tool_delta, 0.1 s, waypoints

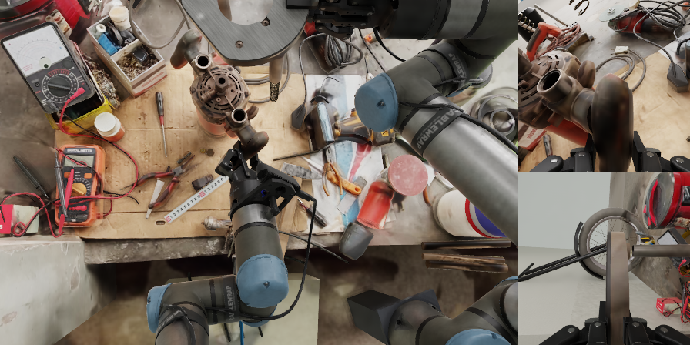R 106 389 283, -99 13 1, 13 99 8, 16. L 83 721 173, -1 58 82, 86 42 -29, 37. Camera 865, 15 97 17, 99 -15 0

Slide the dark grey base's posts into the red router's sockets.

R492503508506502502484 L500500500500500500463
